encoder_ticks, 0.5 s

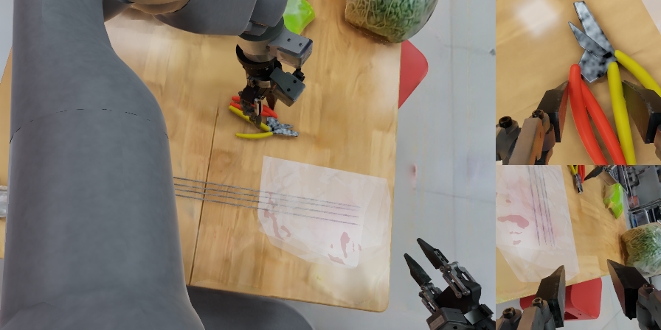R joints -95 10 -20 113 -25 -10 44, 239 -243 114, 76 45 -47, 54 -3 84, 42. L joints -18 -76 103 -59 -44 -9 44, 465 34 14, -19 -36 -91, -89 45 1, 47. Camera 103 228 848, 29 -20 -94, 14 -96 25
973,2157,1822,3329,1763,1933,2546,42,1839,1180,3222,1382,1552,1946,2545,47

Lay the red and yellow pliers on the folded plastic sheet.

973,2157,1822,3329,1763,1933,2546,42,1829,1205,3180,1350,1581,1973,2566,2
